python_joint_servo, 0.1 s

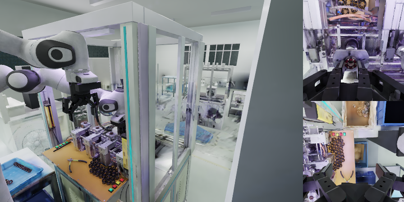R joints -1 -41 -1 -153 1 111 46, 327 -256 652, -1 2 -100, -100 5 1, 85. L joints -27 59 -17 -66 23 127 86, 628 -219 388, 11 0 -99, 0 100 0, 24. Camera 7 -815 897, 80 52 -29, 55 -84 0
right.servo_j([-0.019, -0.721, -0.012, -2.673, 0.017, 1.945, 0.795])
right.gripper.move(0.085)
left.servo_j([-0.466, 1.029, -0.293, -1.159, 0.398, 2.222, 1.509])
left.gripper.move(0.024)

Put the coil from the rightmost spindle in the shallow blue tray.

left.servo_j([-0.454, 0.940, -0.312, -1.200, 0.377, 2.168, 1.518])
left.gripper.move(0.000)
